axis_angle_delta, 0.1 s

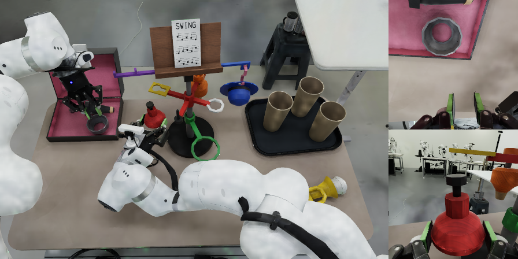R 586 129 140, 94 -34 -5, -33 -93 13, 78. L 593 339 166, -31 -23 -92, 25 -96 16, 33. Camera -1 -8 982, 54 0 -84, -2 -100 -1

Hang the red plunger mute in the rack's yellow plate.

right position: 1.9 -0.5 -0.4; rotation: 0.69 -0.63 -0.34 3.0; gripper: 3.8
left position: 2.1 2.1 -1.7; rotation: 0.58 -0.33 -0.75 6.1; gripper: 3.2
